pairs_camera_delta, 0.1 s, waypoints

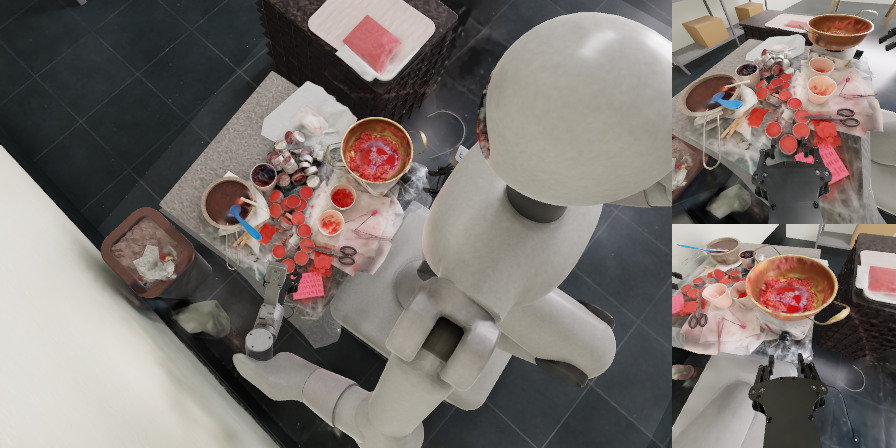R 257 -112 1246, -74 -10 66, 35 -91 25, 44. L -130 115 1208, 14 -63 76, 98 18 -4, 45. Camera 1243, 1 -25 -97

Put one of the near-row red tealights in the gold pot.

R: position x=+0 y=+0 z=+0 rotation rx=+0.1 ry=+0.1 rz=+0.6 grip=-1 | L: position x=+1 y=-2 z=+23 rotation rx=+0.2 ry=+0.2 rz=+0.0 grip=-1
